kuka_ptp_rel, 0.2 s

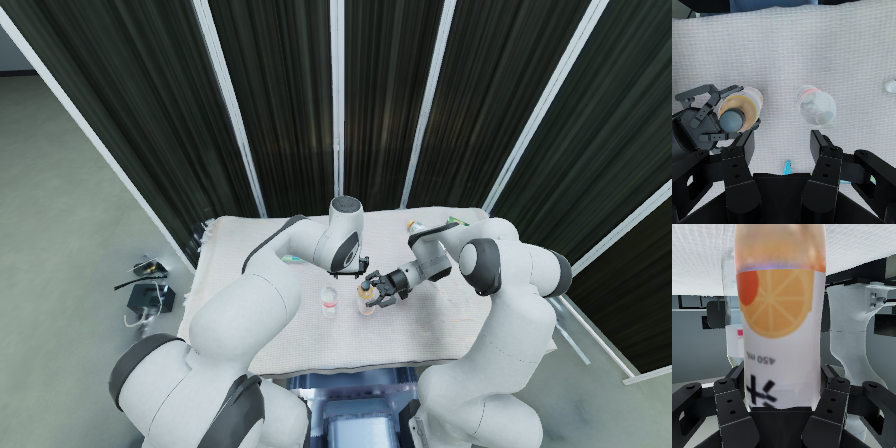R joints -23 31 21 -130 57 94 -22, 366 -32 138, -42 91 -9, -91 -42 1, 56. L joints -22 -21 -8 -141 -4 120 108, 367 36 288, 0 0 -100, 1 100 0, 52. Camera -109 43 1116, 64 3 -77, 2 -100 -2

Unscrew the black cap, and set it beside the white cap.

R: PTP_REL {A1 0.12, A2 1.25, A3 0.26, A4 0.54, A5 0.65, A6 -0.03, A7 -0.19}
R: GRIP(17.3)
L: PTP_REL {A1 -0.67, A2 1.29, A3 -0.35, A4 0.77, A5 -0.17, A6 0.65, A7 1.05}
L: GRIP(52.1)
